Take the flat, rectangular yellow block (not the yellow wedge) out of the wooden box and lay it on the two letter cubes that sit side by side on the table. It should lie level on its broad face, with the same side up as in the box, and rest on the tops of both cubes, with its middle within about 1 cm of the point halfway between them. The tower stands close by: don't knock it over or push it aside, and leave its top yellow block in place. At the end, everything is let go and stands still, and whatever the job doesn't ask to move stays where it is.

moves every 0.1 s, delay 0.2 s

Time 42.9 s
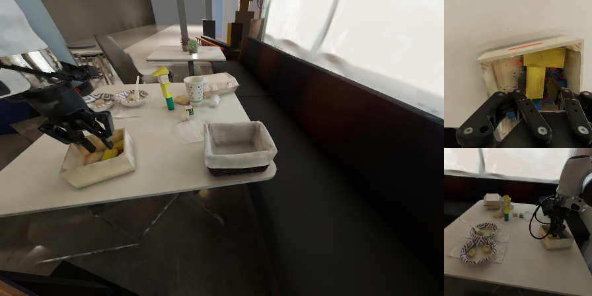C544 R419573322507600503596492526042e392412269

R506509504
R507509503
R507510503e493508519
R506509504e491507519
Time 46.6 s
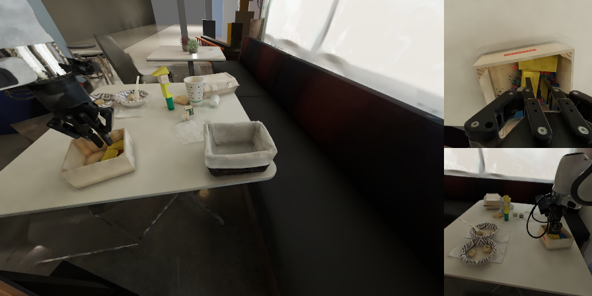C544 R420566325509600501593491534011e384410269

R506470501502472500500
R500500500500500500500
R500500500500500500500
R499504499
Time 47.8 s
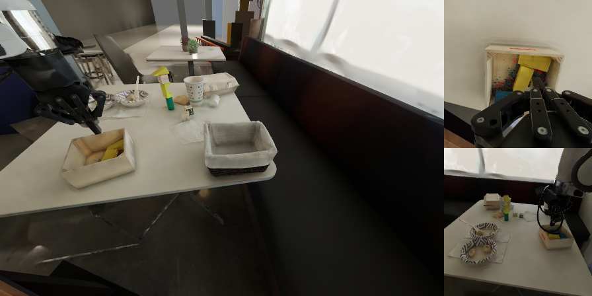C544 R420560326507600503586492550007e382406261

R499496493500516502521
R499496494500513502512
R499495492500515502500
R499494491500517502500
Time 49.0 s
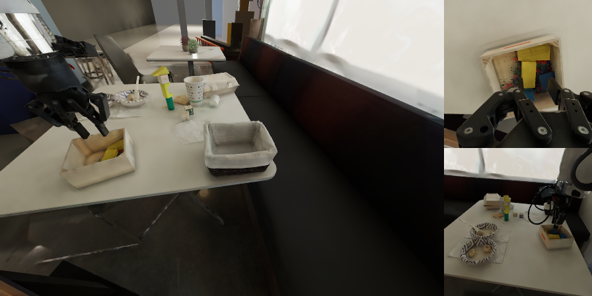C544 R421560322504600501597496522042e382406260

R499497498
hold
hold
R501502500
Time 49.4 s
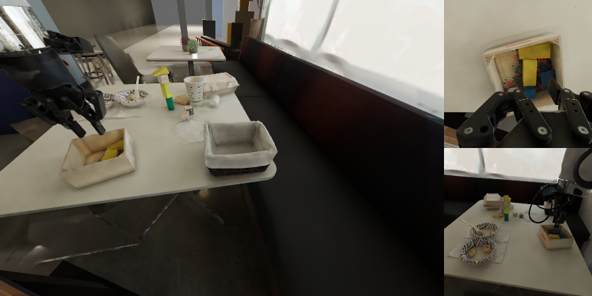C544 R420558321505600501598495522042e381405258

R502502500
R502502500
R502502501
R501502501
R501502501
R501502501
R501502501
R502511504500499498500
R502521507501499497500
R502532509502499495500
R502538509502500495500
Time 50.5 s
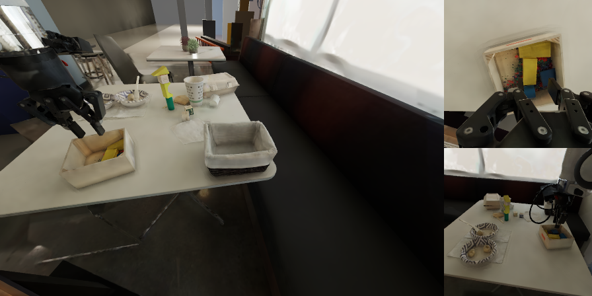C544 R420559321505600501597494522042e381406259

R500537508502500496500
R499533509
R500527510
R500522510e500515533
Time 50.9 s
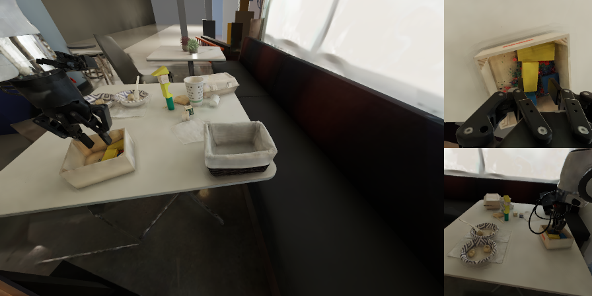C544 R421568321510599502597490523042e385409267

R501518510e497513528
R500514510
R500512509
R502511507
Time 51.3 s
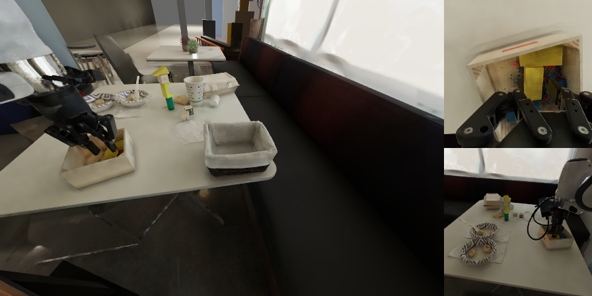C544 R420574321510599501597490521042e387413275

R503511506
R503511506
R502508506
R502506507
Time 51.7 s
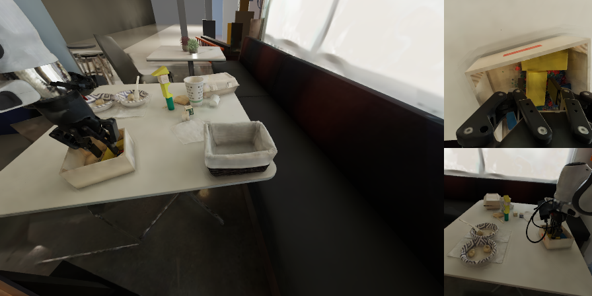C544 R420578322510599501597490521042e387415279

R502503507
R501503506
R501503506
R501503506
R501503505
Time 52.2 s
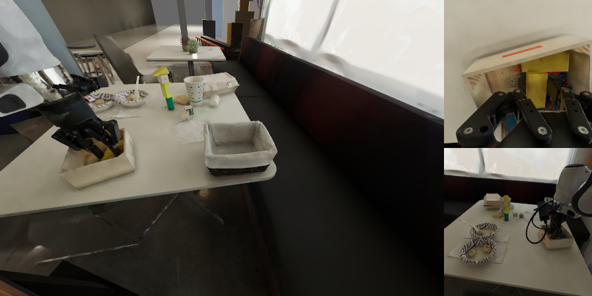C544 R421578322510599502597489521042e387416280

R500503503
R500502501
hold
hold
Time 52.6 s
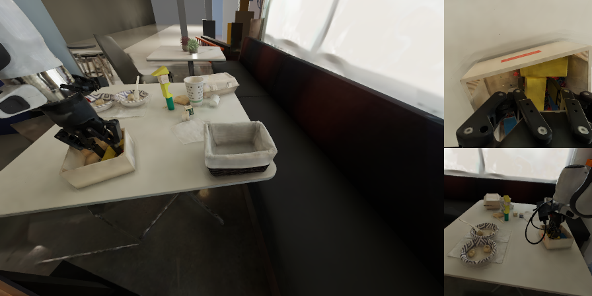C544 R420579324511599503597489523042e387417281

R501498499
R501498499
R500498499
R500498499
R500498499
R500498500
R499498500
R499498500500500500460
R499498500500500500460
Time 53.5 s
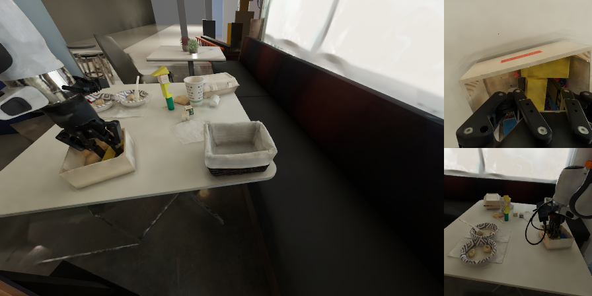C544 R421579323511599503597489523042e387417282

R499498500500500500461
R499499499499500500471
R499499499499500500471
R498499499499500500471
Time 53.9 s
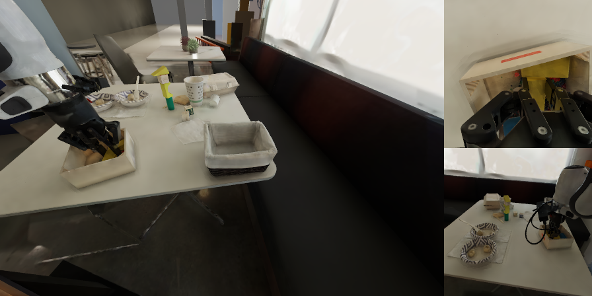C544 R421579324511599503597488523029e387417282

R498499499
R498499499
hold
hold
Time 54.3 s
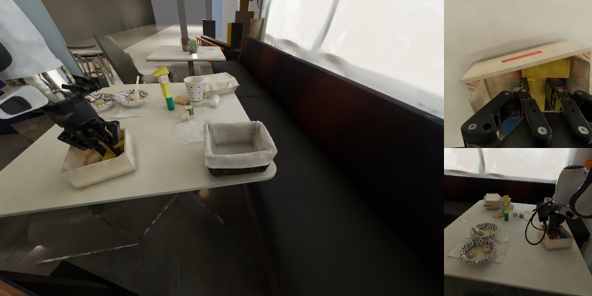C544 R421579324511599503597488523029e387417282

hold
hold
hold
hold
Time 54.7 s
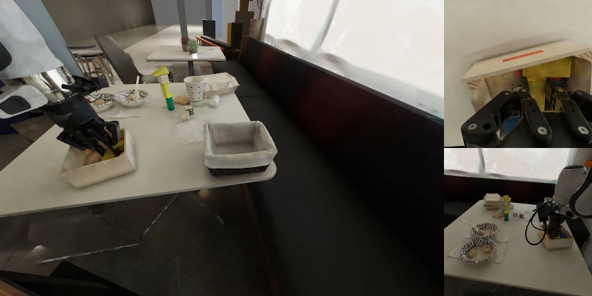C544 R421579323511599502597488523029e386417282

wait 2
R499490499
R498480498
R498463498501499501490
R498448498501498501490
R499449499501489500490
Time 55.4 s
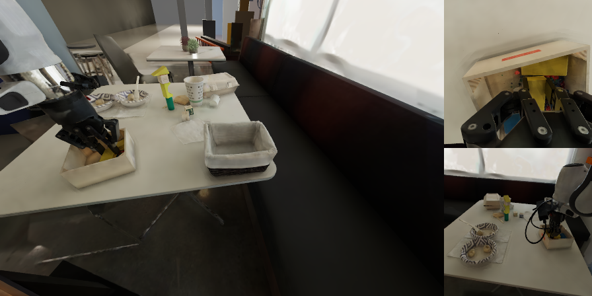C544 R421576323511599502597489523029e385414277

R500454499501480500490
R501464500501474500490
R503472501501471500490
R508478504501470500490
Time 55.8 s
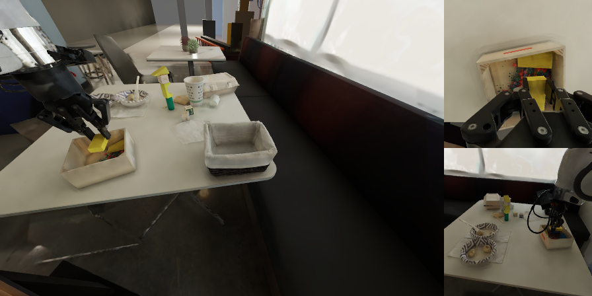C544 R420562325510599504593489534029e382407264

R511480508501470500490
R513484512500470500490
R514486515500470500490
R516489519500469500490
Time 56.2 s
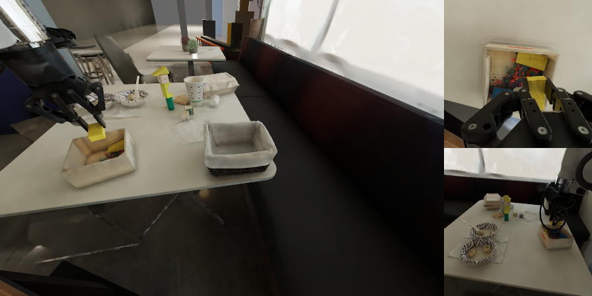C544 R421556326509599507580489559029e380405257

R518492521500469499490
R520496522500469499490
R520499523500470499490
R521503523499470499490
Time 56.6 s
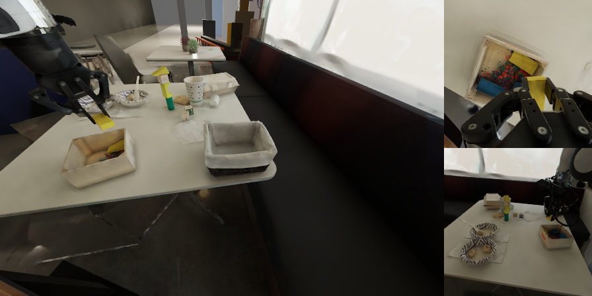C544 R424552332506599511559488580029e380405257

R522506524499470499490
R523508525498470499490
R524509525498470499490
R524509526499470499490
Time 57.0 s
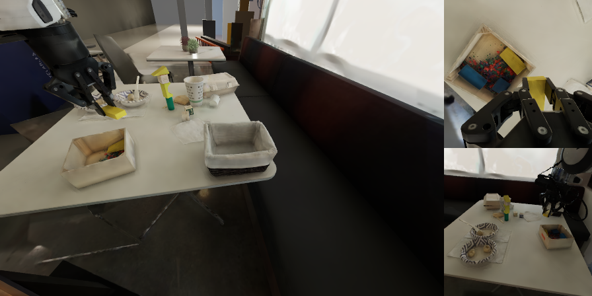C544 R426550336503599512537487592029e380405259

R523509526499470499490
R523510525499470499490
R523510525499470500490
R523510526499470500490
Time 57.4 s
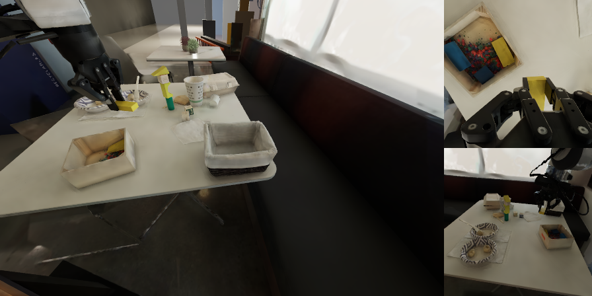C544 R431549343500599513505487599029e382407264

R523510526499470500490
R523510526499470500490
R522511526500470500490
R522511527500470500490
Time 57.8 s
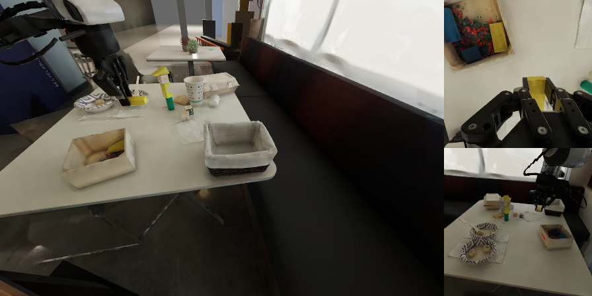C544 R434549349497599511476488596029e385409268

R522512527500470501490
R522512527500470501490
R523512527500470501490e518520529
R523512527500470501490e519521528
